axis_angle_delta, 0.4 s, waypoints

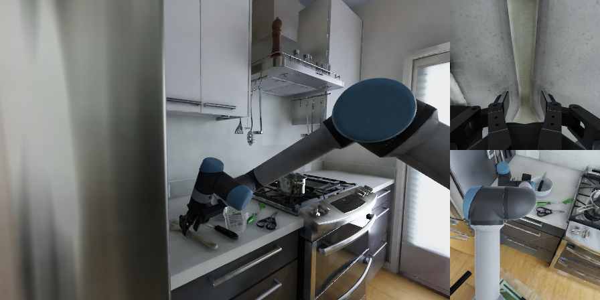R 614 614 25, 36 20 -91, -48 88 0, 43. Camera -65 718 379, 94 -34 -7, -34 -94 0

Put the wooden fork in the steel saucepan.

position: 0.1 0.1 -0.1; rotation: 0.57 -0.80 0.17 0.2; gripper: 4.0
